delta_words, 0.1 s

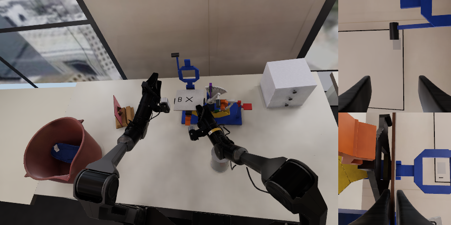R -3 715 445, -35 14 92, 1 -99 15, 4. L -157 569 510, 34 -14 93, 0 99 15, 52. Camera 892, -16 84 52, 98 18 0

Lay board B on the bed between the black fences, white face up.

R close 4 L right 2 up 1 away 2 close 1
